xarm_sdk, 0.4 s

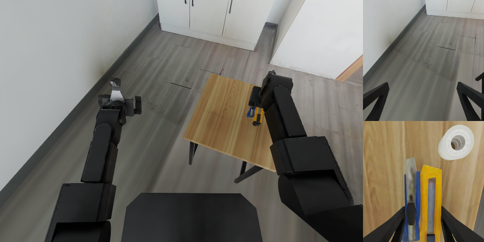R 598 -271 78, 20 -7 -98, -33 -94 0, 48. L 612 265 121, 86 8 -51, 2 -99 -12, 99. Base. Camera 216 26 628, 50 2 -87, 1 -100 -2
right.set_servo_cartesian([597.6, -270.9, 78.1, -179.9, -12.1, -19.4])
right.set_gripper_position(411)
left.set_servo_cartesian([611.8, 265.2, 120.6, -167.2, -58.5, -9.6])
left.set_gripper_position(843)
base.move(0.0, 0.0, 0.0)

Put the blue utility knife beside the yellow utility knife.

right.set_servo_cartesian([605.2, -321.5, 75.8, -180.1, -12.4, -29.0])
right.set_gripper_position(366)
left.set_servo_cartesian([611.8, 265.1, 120.8, -167.2, -58.6, -9.6])
left.set_gripper_position(842)
base.move(-0.2, -0.1, 0.0)
